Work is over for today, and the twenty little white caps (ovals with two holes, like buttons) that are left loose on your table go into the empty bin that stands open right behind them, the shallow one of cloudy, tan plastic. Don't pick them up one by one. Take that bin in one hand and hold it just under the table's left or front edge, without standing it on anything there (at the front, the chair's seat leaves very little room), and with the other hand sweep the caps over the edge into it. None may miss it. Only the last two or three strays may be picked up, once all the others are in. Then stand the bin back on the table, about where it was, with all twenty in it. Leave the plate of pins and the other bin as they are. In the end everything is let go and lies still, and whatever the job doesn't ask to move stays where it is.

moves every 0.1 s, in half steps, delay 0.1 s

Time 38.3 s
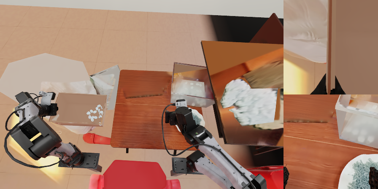C559 R549697346489562577599499516093 L376711351509585551599488502003

L537424490498500492498
L552426495496500489498
L560416501496498489498
L568424512496492491498
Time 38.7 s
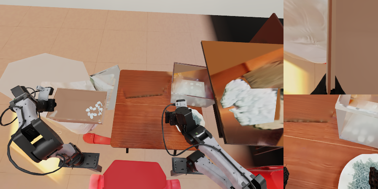C559 R549698346489562577599498516093 L379702353511585551599488499003

L579444516496486493498
L586466518494482493498
L554480505492480493498
L543486509495478497498
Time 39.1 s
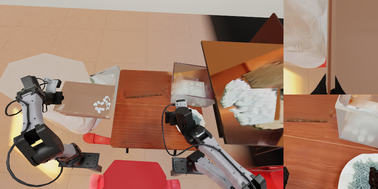C559 R549698345489562577599498516093 L395694359515585551599485496003

L545492517496476499498
L557492529498478502498
L544488525502482502498
L535488527504478501498
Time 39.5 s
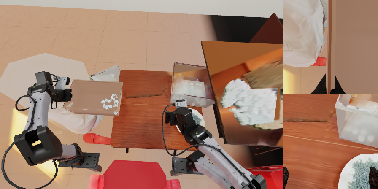C559 R549698345489562577599498516093 L406695363515587548599484499003

L536490533505476503498
L547490545505476505498
L537490539507482503498
L531492547507478503498
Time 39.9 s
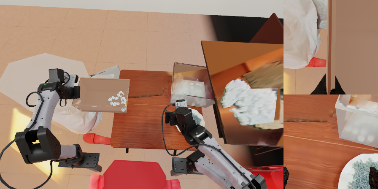C559 R549698345489562577599498516093 L414695366513587547599484502003

L532486554509476504498
L543482568511476506498
L535476558513482503498
L532472561515478503498
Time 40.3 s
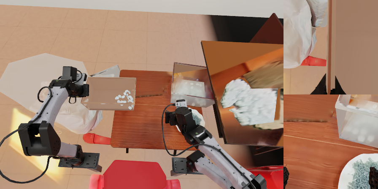C559 R549698345489562577599498516093 L425698371512589544599485505003

L534472564515478503498
L545472574515476505498
L536474562517482502498
L536472562517480502498
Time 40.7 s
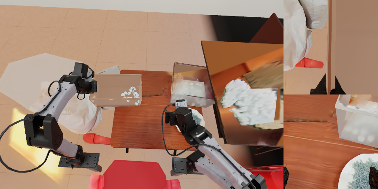C559 R549698345489562577599498516093 L433698376510589544599486508003

L537472566517478502498
L549470577517478504498
L538472561517480502498
L539474559517480502498
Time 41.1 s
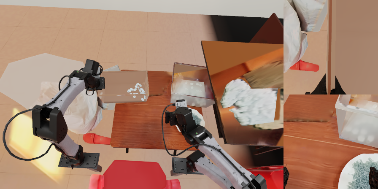C559 R549698345489562577599498516093 L444699383508589544599486510003

L538472563517478502498
L551472575517478502498
L537472557515480503498
L533486550513480503498
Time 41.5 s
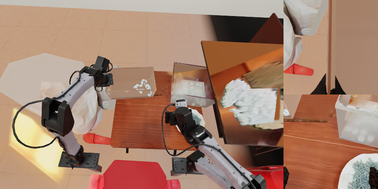C559 R549698345489563577599498516093 L454699390507588546598485513003

L533496550511478504498
L537502556511478504498
L538516551513482503498
L530526543513484503498
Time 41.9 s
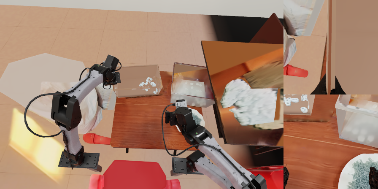C559 R549698345489563577599498516093 L462704394505589545598486516003

L513510540517484502498
L507510543521484502498
L503508544522484499498
L503516542522486499498
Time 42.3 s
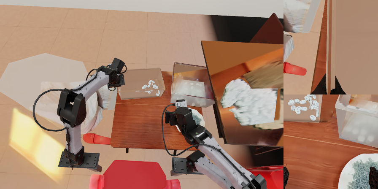C559 R549698345489563577599498516093 L465709394504590543598487517003

L499518535517488502498
L496520529515488503498
L496514528517488502498
L496508528517488502498
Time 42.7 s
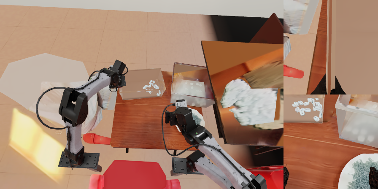C559 R549698345489563577599498516093 L467714395504590544598487518003

L494506530517488502498
L495506532517488502498
L494508530517488502498
L493510526515488503498
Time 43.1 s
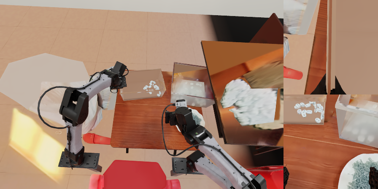C559 R549698345489563577599498516093 L468717396505589545597486518003

L493512524515488505498
L490510521513488505498
L488508519511490506498
L485508517509490504498
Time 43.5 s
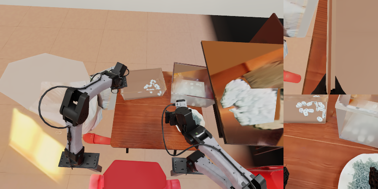C559 R549698345489563577599498516093 L469717397505588548597485518003

L485508516509490504498
L485508516509490504498
L485506514507490505498
L486504509505492505498
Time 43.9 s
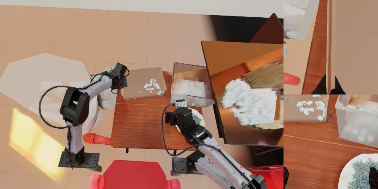C559 R549698345489563577599498516093 L468718398504587550597485519003

L489502506503494503498
L493502504
L494502501
L496502501
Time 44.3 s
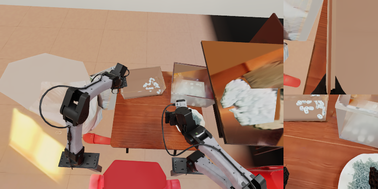C559 R549698345489563577599498516093 L468718399502586551597485521003

L496500501
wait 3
L498502500498500502540
L498502500498500502540
L498502498498500502534
L499502496497502503510
L499500496498502502505
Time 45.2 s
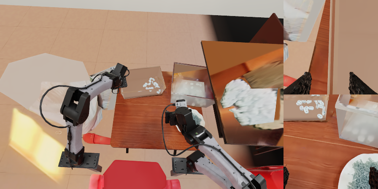C559 R549698345489563577599498516093 L467718399501585552596485522047

L499500496
L499500496
L499500496
L495474495
L491450496
L487416495
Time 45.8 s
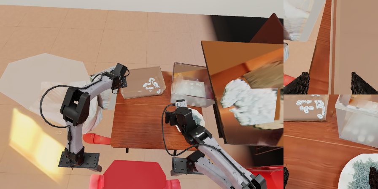C559 R549698345489563577599498516093 L467718399500586552596486523049

L487388495
L473372481500504500540
L461362470500504500540
L440360450500504500526
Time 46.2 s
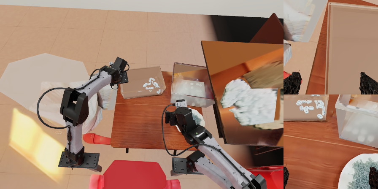C559 R549698345489563577599498516093 L466707400499586551596487523078

L431360437500504498506
L432374431500506498500
L440386431499508496500
L466420446499510496500
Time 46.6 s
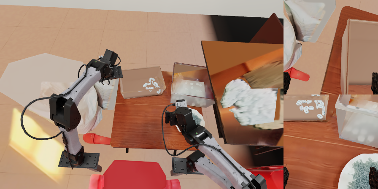C559 R549698345489563577599498516093 L455689395497585552596488525093

L487450460499510494500
L500468473499510494500
L506474480499508494500
L504472483501508494500
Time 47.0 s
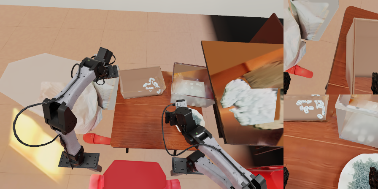C559 R549698345489563577599498516093 L452684391497586551596489524093

L505472485503508493500
L504472489503506495500
L502474491503504495500
L501484496
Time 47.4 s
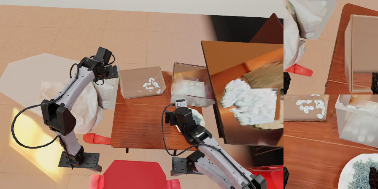C559 R549698345489563577599498516093 L452682389500586550597487522093

L500494498
hold
hold
hold
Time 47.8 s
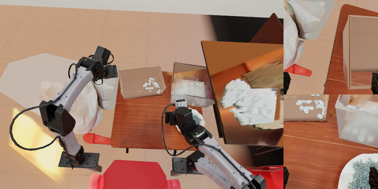C559 R549698345489563577599498516093 L452681389502586551597486521093

hold
hold
hold
hold
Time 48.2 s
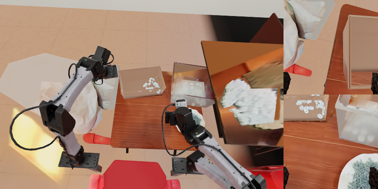C559 R549698345489563577599498516093 L452681389502586551597486521093

hold
hold
hold
hold
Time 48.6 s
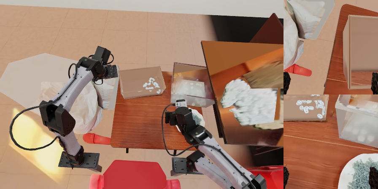C559 R549698345489563577599498516093 L452681389502586551597486521093

hold
hold
hold
hold
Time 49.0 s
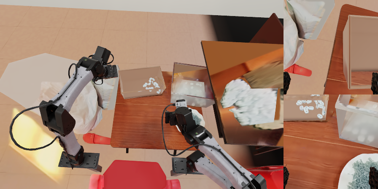C559 R549698345489563577599498516093 L452681389502586551597486521093

done
